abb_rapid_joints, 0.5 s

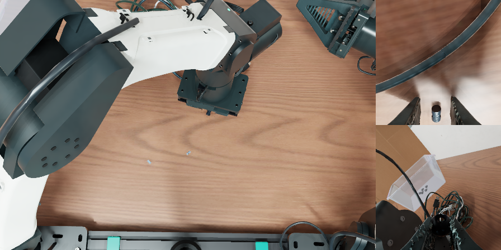R joints -11 96 27 61 -69 29, 346 -165 187, 54 84 -4, 67 -46 -58, 14. L joints -49 122 82 -50 1 -34, 254 -34 13, -1 1 -100, -26 -97 -1, 26. Camera -8 -9 685, 32 2 -95, 3 -100 -1
T_ROB_R: MoveAbsJ [-10.6,95.5,27.1,61.0,-69.1,29.0], vmax, fine, tool0;
T_ROB_R: g_MoveTo 14.2;
T_ROB_L: MoveAbsJ [-49.2,122.3,81.6,-50.0,0.7,-33.8], vmax, fine, tool0;
T_ROB_L: g_MoveTo 25.9;

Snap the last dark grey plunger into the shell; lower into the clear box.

T_ROB_R: g_MoveTo 7.0;
T_ROB_L: MoveAbsJ [-49.1,122.3,81.7,-49.7,0.9,-33.6], vmax, fine, tool0;
T_ROB_L: g_MoveTo 7.6;
